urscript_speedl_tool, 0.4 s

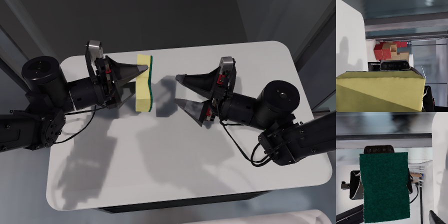R 28 463 257, -95 1 32, 1 100 -1, 87. L -56 459 292, 91 12 40, 15 -99 -3, 63. Camera 641, 0 91 42, 100 0 0

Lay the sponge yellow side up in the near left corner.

speedl(in_tool([0.002, -0.001, -0.056, 0.00, 0.00, 0.00]), a=5) # right
rq_move(0) # right
speedl(in_tool([-0.037, -0.073, -0.148, 1.02, -0.02, 0.36]), a=5) # left
rq_move(91) # left
